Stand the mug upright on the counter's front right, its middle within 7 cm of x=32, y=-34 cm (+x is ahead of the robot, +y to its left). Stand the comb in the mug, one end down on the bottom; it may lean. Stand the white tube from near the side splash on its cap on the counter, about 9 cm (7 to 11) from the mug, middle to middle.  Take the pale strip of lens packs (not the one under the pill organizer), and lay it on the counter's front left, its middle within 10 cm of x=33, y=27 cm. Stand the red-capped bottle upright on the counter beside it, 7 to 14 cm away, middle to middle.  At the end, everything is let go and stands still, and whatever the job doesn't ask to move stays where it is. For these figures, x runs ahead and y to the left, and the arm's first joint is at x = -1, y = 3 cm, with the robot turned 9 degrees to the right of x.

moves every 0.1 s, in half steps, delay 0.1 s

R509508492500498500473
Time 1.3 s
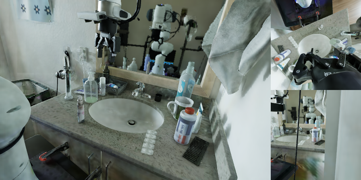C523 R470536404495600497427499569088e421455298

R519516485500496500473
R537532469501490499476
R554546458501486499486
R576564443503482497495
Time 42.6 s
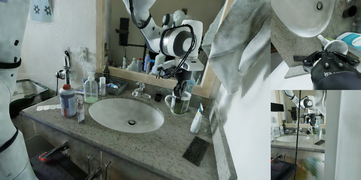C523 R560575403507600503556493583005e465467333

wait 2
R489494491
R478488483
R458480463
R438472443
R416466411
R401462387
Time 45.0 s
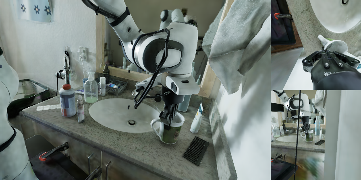C523 R539582358507600503556494583005e441455314

R489508491
R487504493
R487504493503498500523
R487504493503498500523
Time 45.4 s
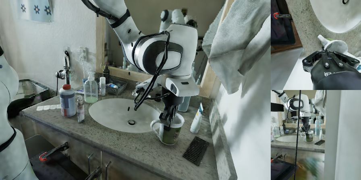C523 R539583358507600503556494583006e442455314

R487502493503498500521
R485504493500498500512
R484504496
R489502500
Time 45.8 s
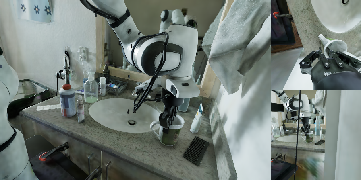C523 R538583357507600504555493583028e441455314

R494502500
hold
hold
R504500499
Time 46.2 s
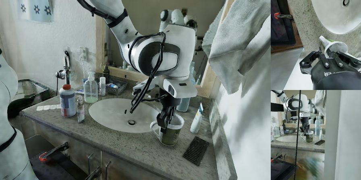C523 R537583357507600504555493583028e440455313

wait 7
R503484500
R503470500
R500442500499506501500
R493420499497512503500
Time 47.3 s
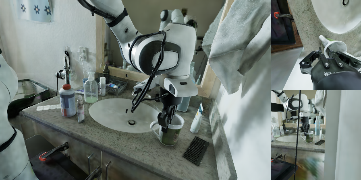C523 R538581357508600504554492584028e439455313

R487422504491530503500
R484432513489544503500
R500438540486554503540
R519438562483558503540
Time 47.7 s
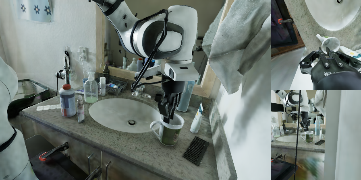C523 R538571358509600500566494575029e435454311

R550430585482558501538
R575426603482554501529
R603444609483556503520
R623466609483560503511
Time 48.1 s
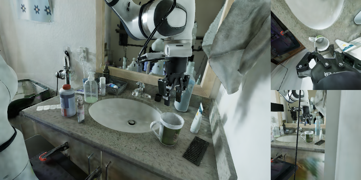C523 R543558369511599490584496554062e439456315

R638500595483564505500
R646524586483568505500
R641544572484566507500
R632552561486562506500
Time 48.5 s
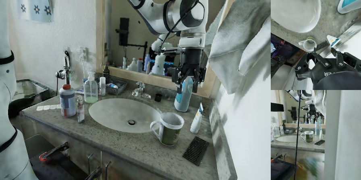C523 R561555381508598481597497525069e458462327

R610550546489552506500
R590542538491542506500
R565530529494530506500
R546520525496522504500
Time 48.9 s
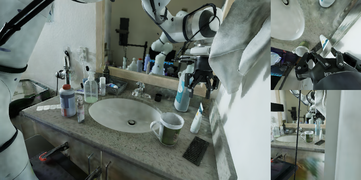C523 R576562386502597475600498500069e475476337

R525512520499514504500
R510506518500510506500
R500504514500506506500
R494502511500504506500
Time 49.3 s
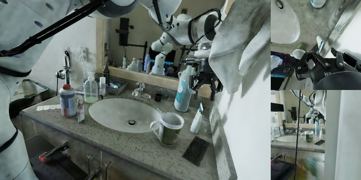C523 R581564387501596474600497493069e480482341

R493504510500502506500
R491506508501502507500
R494506508501502507500
R496506507
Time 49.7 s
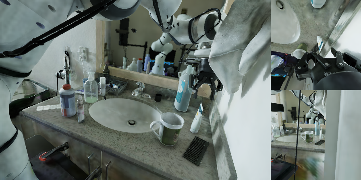C523 R581563388499596473600498492069e481483342

R499504504
hold
hold
hold
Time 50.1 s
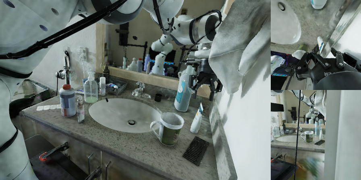C523 R581564389497596474600500491069e482485342

hold
hold
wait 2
R497510494
R497522491
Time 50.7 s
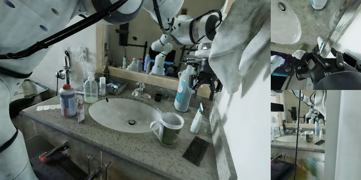C523 R581564389497596474600501492069e482485342

R496536487
R494548486500498500500
R497556486
R499558487501496496500
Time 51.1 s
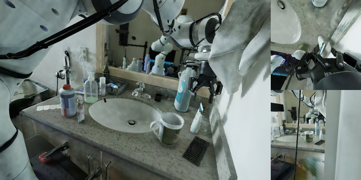C523 R580568387496596473600502492069e482485342

R499558487501496496500
R497556486501496496500
R497548486501496496500
R499540487501496496500
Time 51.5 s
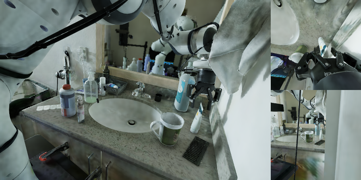C523 R580575386496596473600502492069e482485342

R499526490501496496500
R500516492501496496500
R501510496501496496500
R501506496
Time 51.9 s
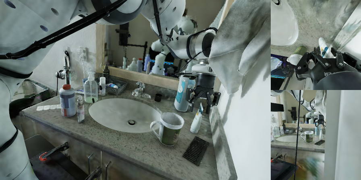C523 R580579385496596472600502493069e482485342

R501506496
R501506496
R500504494501498496460
R499500493500498497460
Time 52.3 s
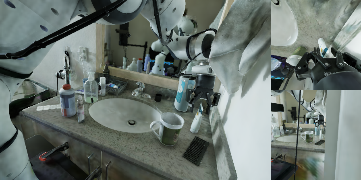C523 R580580385497596473600501494067e482485342

R496494493501498499460
R496492496500500500460
R497494500500500500460
R497498503500500500462
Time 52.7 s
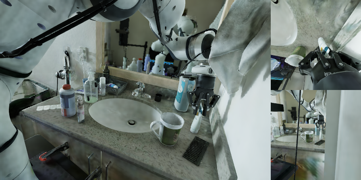C523 R580579384498596473600500494033e481483341

R499502504500500500472
R500504503500500500481
R500490503500502500482
R500476503500502500482
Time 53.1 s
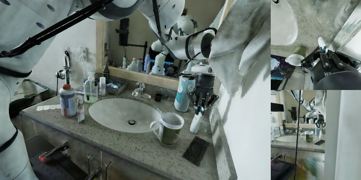C523 R580579384499596473600500495018e481483341

R493456513500504500490
R486436520500506500490
R478426527499510501490
R473422532499512501490
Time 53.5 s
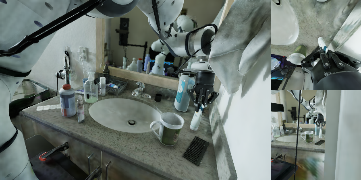C523 R579575385499597474600499495018e480481340

R476434532499512501490
R478450529500512503490
R486470522500510503490
R493484515500508506490
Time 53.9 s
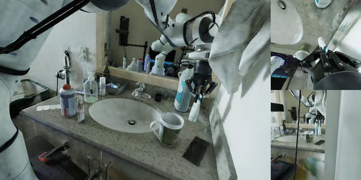C523 R576566388500596474600498492018e477479340

R494490511500508506490
R497492511501508504490
R498494513501506504490
R498494513501506504490
